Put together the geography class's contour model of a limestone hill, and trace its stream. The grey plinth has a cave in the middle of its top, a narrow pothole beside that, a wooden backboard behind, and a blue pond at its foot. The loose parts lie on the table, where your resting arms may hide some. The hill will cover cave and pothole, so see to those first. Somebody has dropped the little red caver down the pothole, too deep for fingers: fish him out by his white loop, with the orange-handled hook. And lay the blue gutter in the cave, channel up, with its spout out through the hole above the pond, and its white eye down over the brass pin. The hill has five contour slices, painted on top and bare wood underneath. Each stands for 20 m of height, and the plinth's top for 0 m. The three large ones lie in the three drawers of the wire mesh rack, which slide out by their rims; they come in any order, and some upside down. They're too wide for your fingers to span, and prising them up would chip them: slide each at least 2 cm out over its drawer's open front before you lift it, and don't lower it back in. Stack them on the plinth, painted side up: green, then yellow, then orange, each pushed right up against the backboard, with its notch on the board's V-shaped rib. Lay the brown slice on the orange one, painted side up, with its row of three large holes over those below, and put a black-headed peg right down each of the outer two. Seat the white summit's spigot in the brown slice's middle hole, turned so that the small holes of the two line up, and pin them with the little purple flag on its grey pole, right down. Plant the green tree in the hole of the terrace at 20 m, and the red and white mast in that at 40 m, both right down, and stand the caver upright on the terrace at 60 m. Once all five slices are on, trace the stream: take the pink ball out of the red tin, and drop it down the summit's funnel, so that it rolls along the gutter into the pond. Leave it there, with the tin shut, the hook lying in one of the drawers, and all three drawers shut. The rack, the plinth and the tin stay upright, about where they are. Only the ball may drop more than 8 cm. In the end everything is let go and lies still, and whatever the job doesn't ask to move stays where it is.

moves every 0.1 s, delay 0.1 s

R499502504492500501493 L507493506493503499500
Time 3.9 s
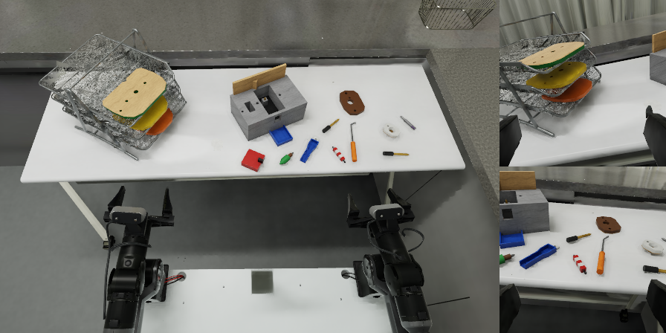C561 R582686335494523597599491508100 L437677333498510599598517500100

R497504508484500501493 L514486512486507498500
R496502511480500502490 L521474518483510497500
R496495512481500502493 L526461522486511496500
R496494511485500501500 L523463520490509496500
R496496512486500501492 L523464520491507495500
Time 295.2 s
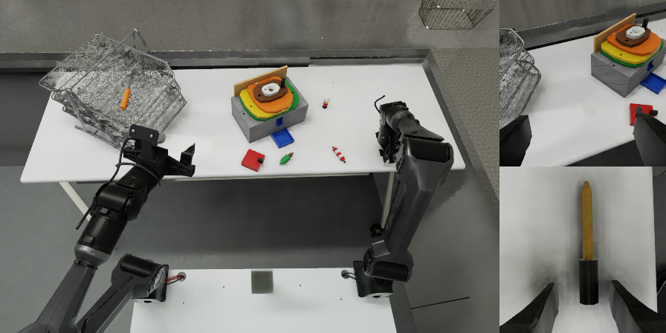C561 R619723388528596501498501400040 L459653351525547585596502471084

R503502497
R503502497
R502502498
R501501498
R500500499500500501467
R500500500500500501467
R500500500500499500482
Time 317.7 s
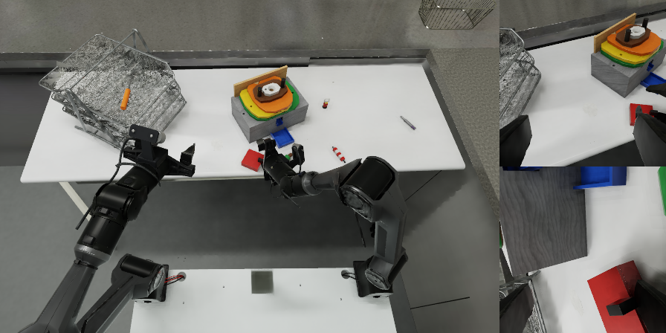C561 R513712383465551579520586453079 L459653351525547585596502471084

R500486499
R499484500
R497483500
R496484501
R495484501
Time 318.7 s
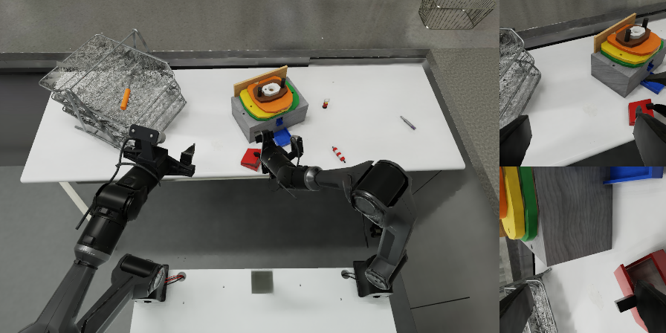C561 R510703384466551579520586453079 L459653351525547585596502471084

R496493499
R497496497
R497496497
R497496497
R497496497
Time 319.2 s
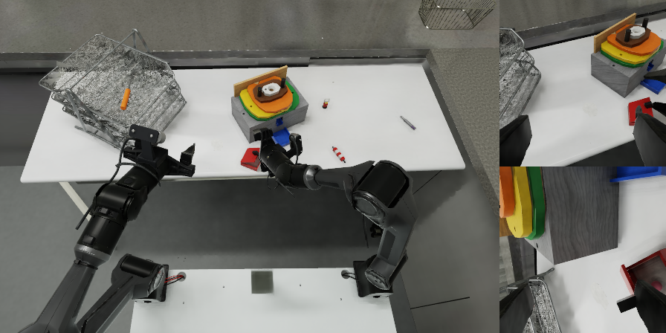C561 R510702384466551579520586453079 L459653351525547585596502471084

R497497498
R498499499
hold
hold
hold
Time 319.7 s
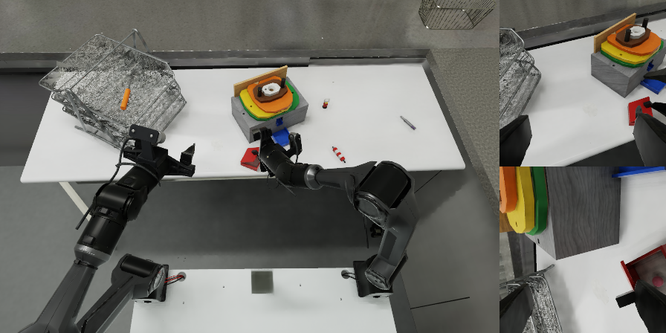C561 R509701384465552578521586453079 L459653351525547585596502471084

R502505499
R505509499
R505512499
R506515500
R502515502
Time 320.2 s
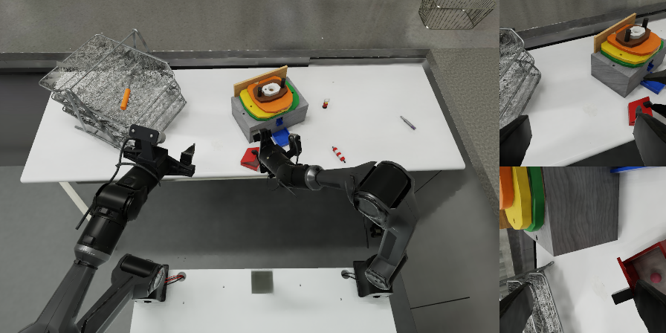C561 R508702383463551577520586453079 L459653351525547585596502471084

R499515504
R497509505
R495501506
R495495506
R496493504
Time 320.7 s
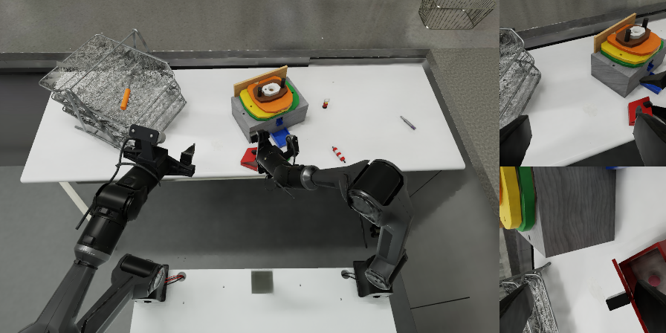C561 R507704384463551578521586453079 L459653351525547585596502471084

R496494503
R495492503
R494491504
R493491504
R492491504
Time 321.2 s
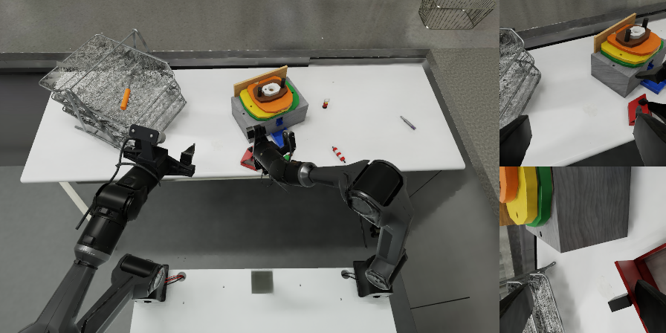C561 R504700386464551578521586453079 L459653351525547585596502471084

R491492504
R493496502
R496500500
R503504498
R508505496
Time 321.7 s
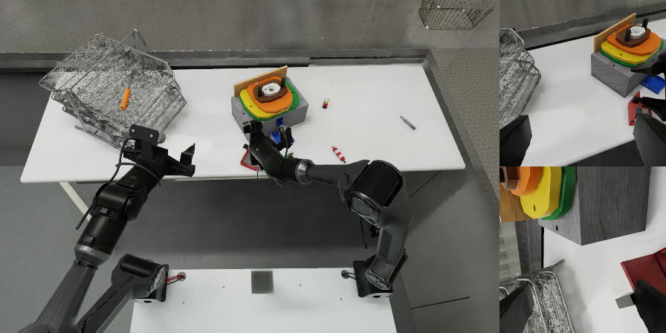C561 R502697387464550579520586454079 L459653351525547585596502471084

R510505495
R510504496
R510503498
R511503497
R512504497
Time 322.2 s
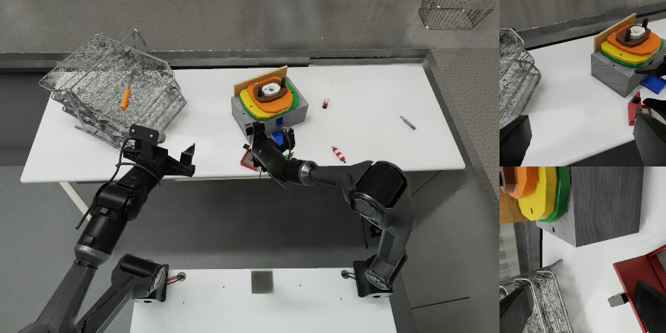C561 R504697386464551578520586454079 L459653351525547585596502471084

R512504496
R510504497
R508504499
R506504500
R505504500
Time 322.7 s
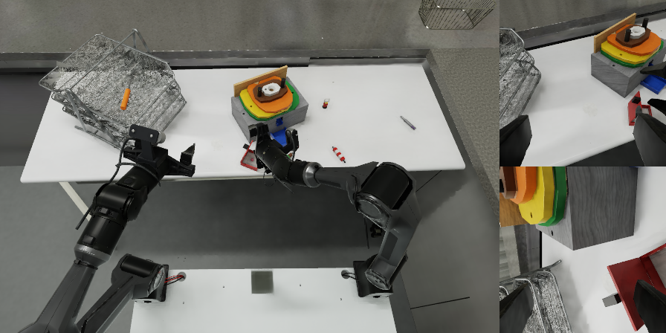C561 R506697385464551578520586454079 L459653351525547585596502471084

R505504500
R505505500
R504504500
R502503500
hold
hold
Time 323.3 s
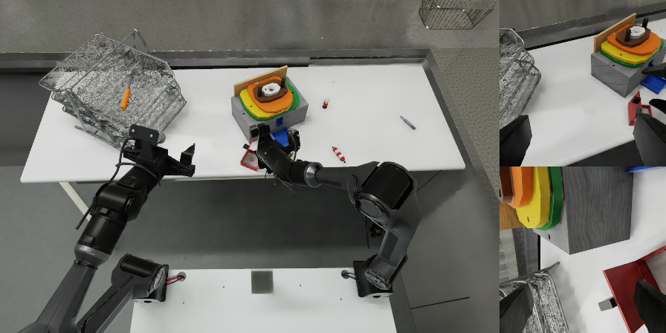C561 R507698385464551578521586453079 L459653351525547585596502471084

hold
R500498499501494495495
R500495499503489489495
R500493498505484485492
R500493498506482483494
R499494497506482483491
R499496497506482482494
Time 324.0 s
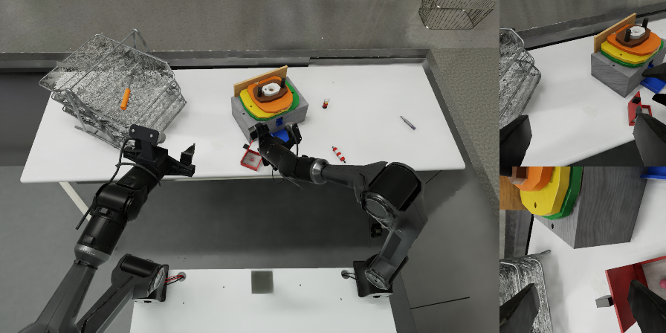C561 R507696384459554574541583462068 L459653351525547585596502471084

R499497498506482483491
R499496498506482483494
R498496499506482484491
R497495500506482485494
R497496500506482485492
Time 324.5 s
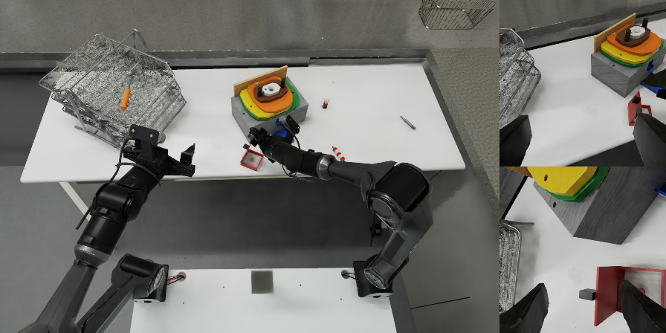C561 R508696383454560566567572482054 L459653351525547585596502471084

R497496500506482485494
R497498499506482485491
R497498499506482486493
R497499500506482486491
R497499500506482487494
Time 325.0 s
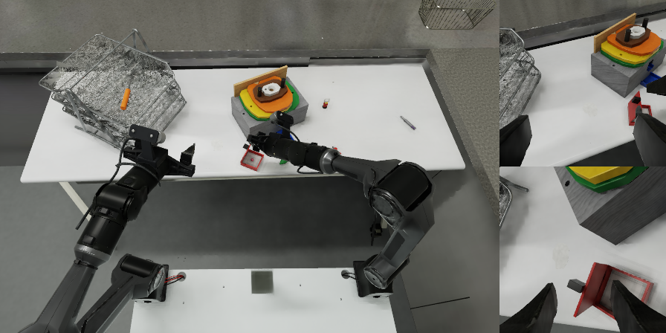C561 R508697382451565557583555508040 L459653351525547585596502471084

R497500500506481487493
R496502499505481487495
R496504499504482488500
R496506499503482488500
R497508499503481488500
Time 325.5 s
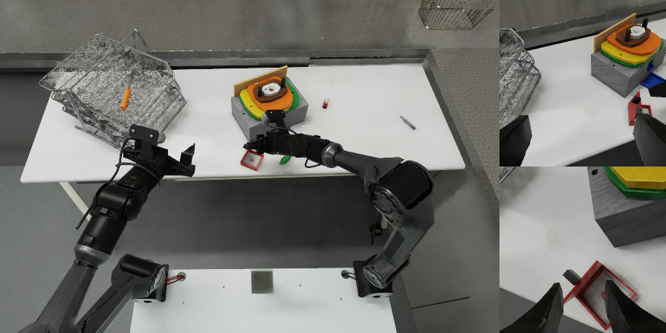C561 R508697381449570550586536537032 L459653351525547585596502471084

R497509498503481488500
R496509497503481488500
R496509497503481488500
R496510497502481489500
R496511497502481489500
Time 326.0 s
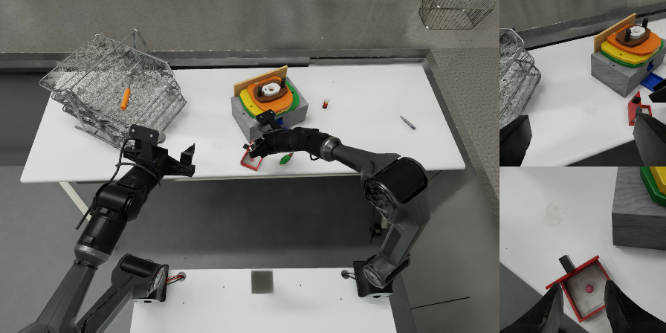C561 R508700381450577541576516563032 L459653351525547585596502471084

R496513497501481490500
R496513496501480490500
R496513496500481491500
R496512495499484492500
R495510495498488494500
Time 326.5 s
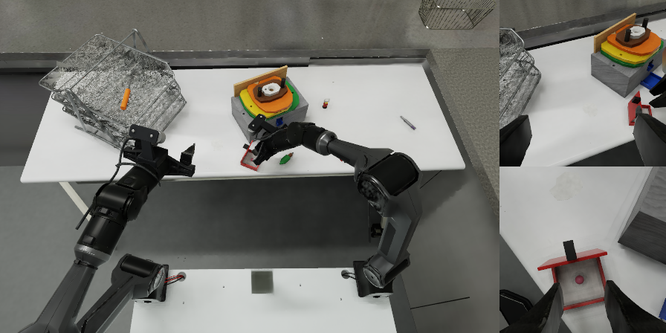C561 R508705380453583531556501583032 L459653351525547585596502471084

R495506495497493498500
R495503496496497501500
R495501496496500502500
R495501496496501503500
R494501496496502503500
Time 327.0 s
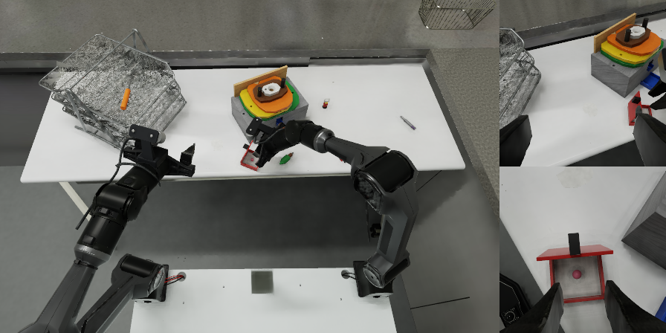C561 R509707380455585528547496588032 L459653351525547585596502471084

R494501496496502503500
R495501496496502503500
R496500496497501502500
R496503498
R496505499
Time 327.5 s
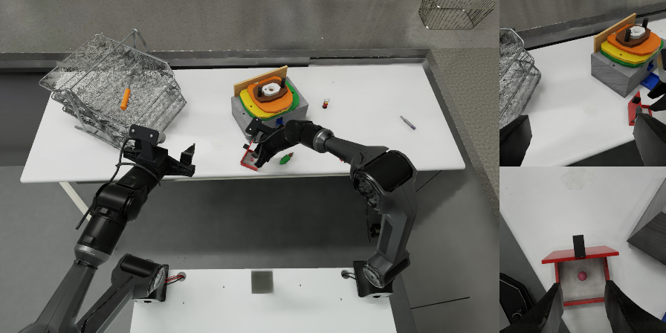C561 R508707379454585526549500587032 L459653351525547585596502471084

R496507500
R496506500
R496503500
R497500501
R498499501
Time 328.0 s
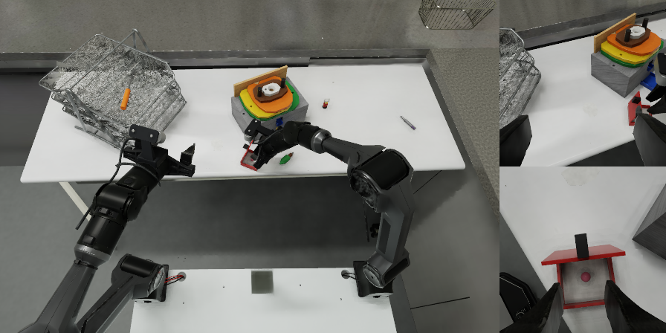C561 R507709379454585525549501587032 L459653351525547585596502471084

hold
hold
hold
hold
hold
hold
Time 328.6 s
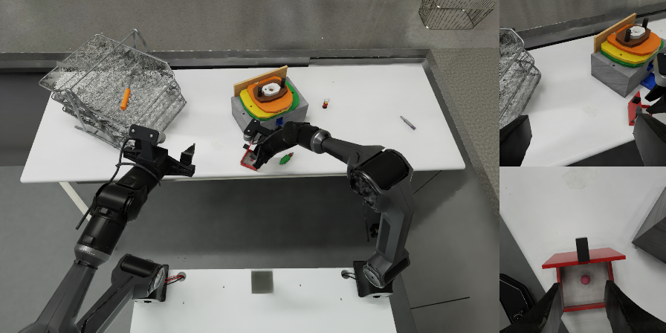C561 R507709379454585526549500587032 L459653351525547585596502471084

hold
R498510501500500500495
R496518503500500500495
R497517503
R497517502
R497516502
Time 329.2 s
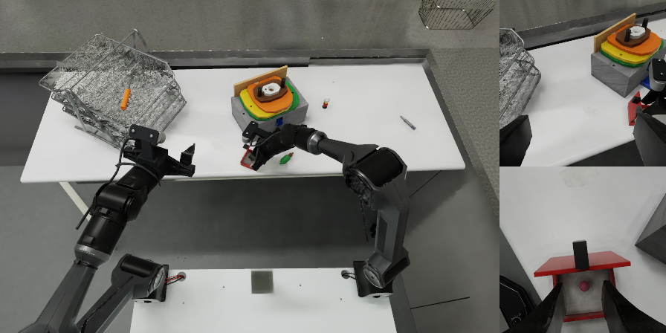C561 R505713380453585526549500587028 L459653351525547585596502471084

R497515502
R497513501
R498510501
R498509501
R498506500
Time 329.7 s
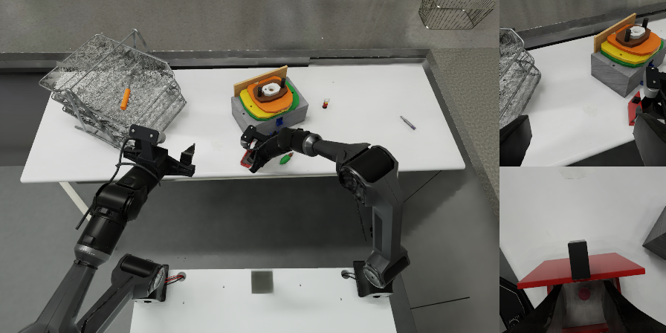C561 R504719381454585526549500587028 L459653351525547585596502471084

R498505500
R498506500
R498507501
R498505501
R499502500
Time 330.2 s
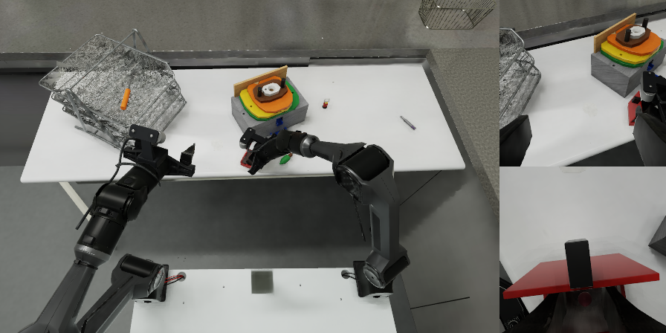C561 R504722381454585526549500587028 L459653351525547585596502471084

hold
R499498500
hold
R499498500
hold
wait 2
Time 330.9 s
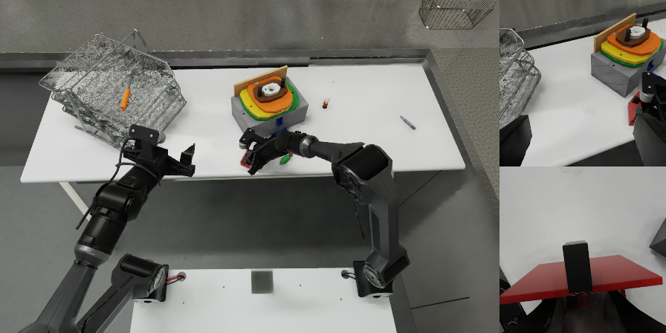C561 R503723382454585526549500587028 L459653351525547585596502471084

R500500499499499500478
R500500499499499500478
R501500499500500500491
hold
hold
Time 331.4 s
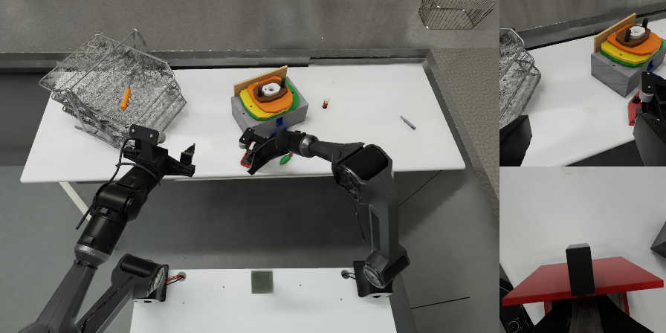C561 R503722381453585526549500587009 L459653351525547585596502471084

hold
hold
hold
hold
hold
R501491500
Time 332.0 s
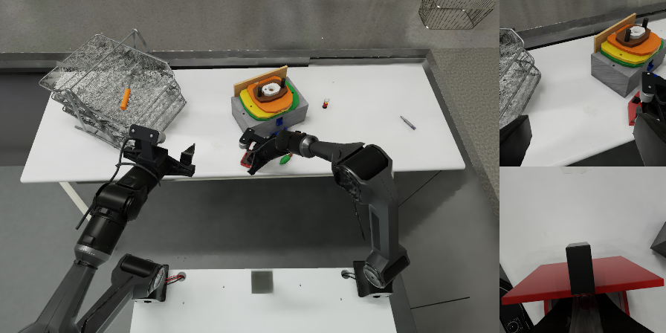C561 R503722381453585526549500587009 L459653351525547585596502471084

R501482500
R501474500
R502471500
R505470502501501501500
R509471504
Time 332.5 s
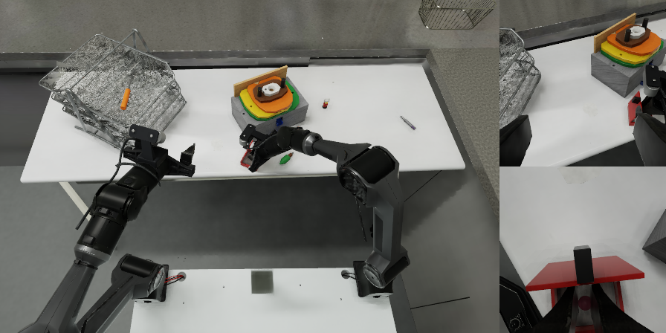C561 R504716381454585526548500587009 L459653351525547585596502471084

R513470507502503501500
R516470508502504501500
R521459516504507502500
R525450523506508503500
R525446535508510503500
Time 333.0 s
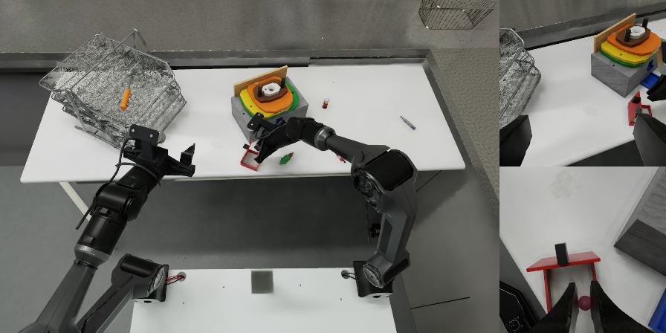C561 R510703384454583531553498585009 L459653351525547585596502471084

R524445543509511503500
R521449550510511503500
R519451554510510503500
R513461552510509504500
R509472548509507504500
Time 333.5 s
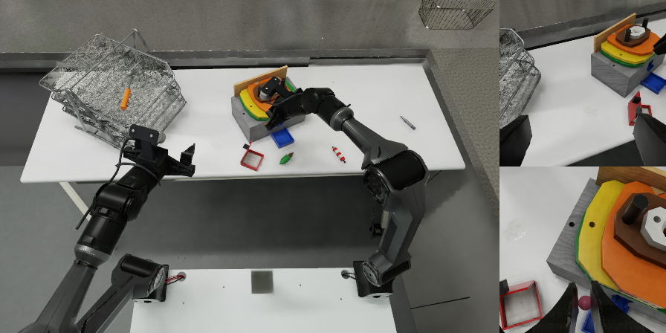C561 R517682402455576547563490577009 L459653351525547585596502471084

R506478546509506504500
R504484534507504503500
R503484535508504503500
R501483539509504503500
R500482542510504504500
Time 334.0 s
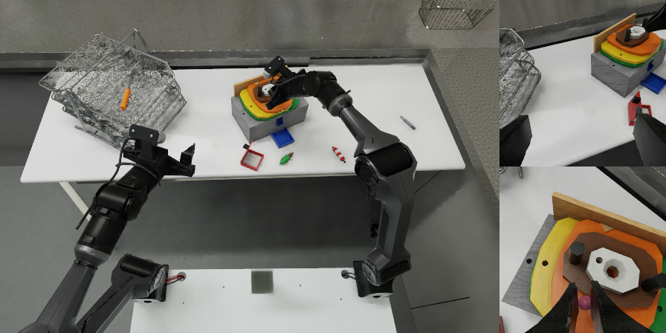C561 R518677417455571555567487573009 L459653351525547585596502471084

R501483536509504504500
R502485523507503503500
R502485513506502502500
R502484509505502502500
R502484508505502502500
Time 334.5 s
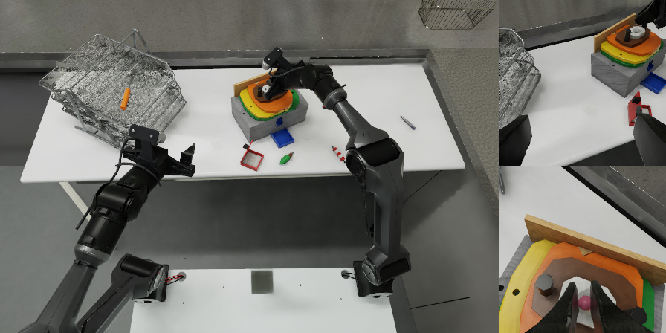C561 R518677425455567559569485571009 L459653351525547585596502471084

R502484507505502502500
R503485507505502502500
R503486506504502502500
R502488505504502502500
R501499504503501501500
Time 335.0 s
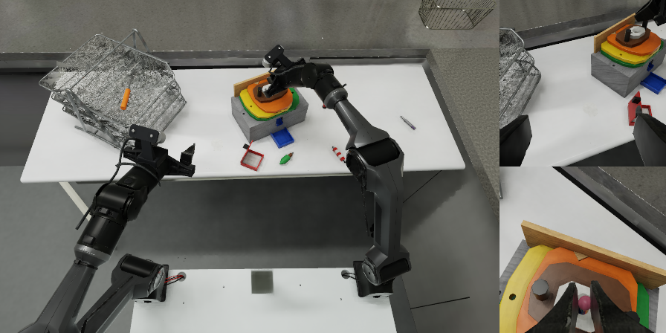C561 R518675427455565560570484570009 L459653351525547585596502471084

R500507502
R500510500
R499512499
R499512498
R498512498
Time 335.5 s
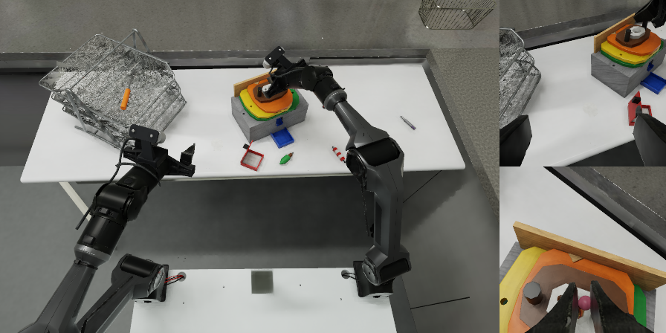C561 R518677428455564563571482569009 L459653351525547585596502471084

R498510498
R498509498
R498510498
R498512498
R498511498
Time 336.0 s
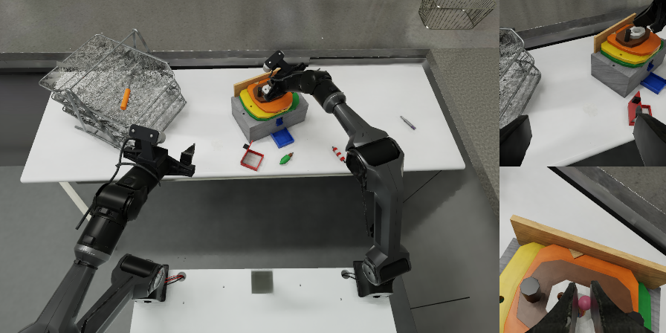C561 R518680428455563563571482568009 L459653351525547585596502471084

R498509498
R498507498
R498506498
R498506497
R498506498
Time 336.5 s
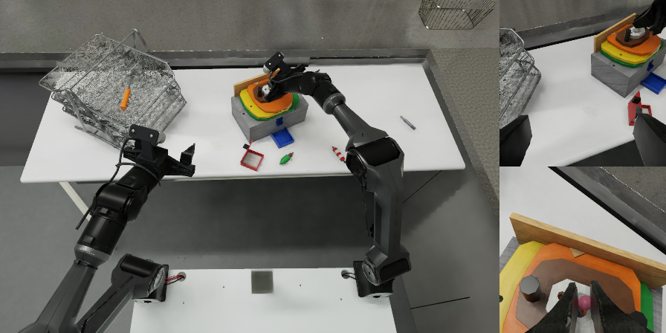C561 R518681428455563563571482568009 L459653351525547585596502471084

R498504498
R498502499
R499501499
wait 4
R500502500
R501505501499500500500
R501504501
R501503501
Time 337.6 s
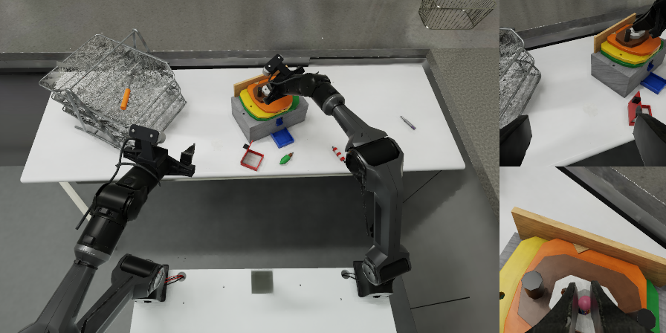C561 R518683427454564562570483569009 L459653351525547585596502471084

hold
hold
hold
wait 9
R500500500500500500508
R500500500500500500508
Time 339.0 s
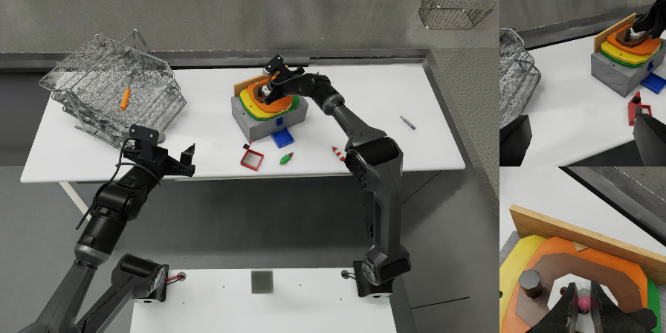C561 R518684428455564562570483569010 L459653351525547585596502471084

R500500500500500500505
hold
hold
hold
R502492497
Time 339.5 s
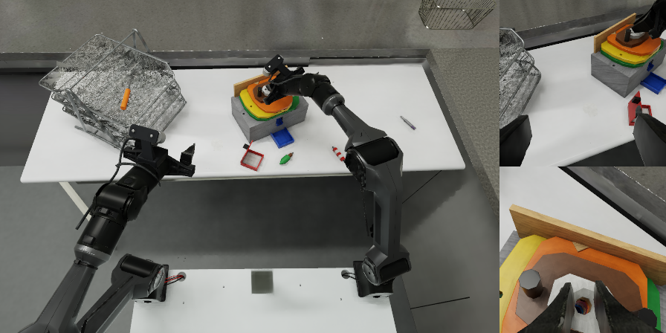C561 R518684428455564562570483569015 L459653351525547585596502471084

R504485494
R508470488
R512457484
R509466488
R506481493
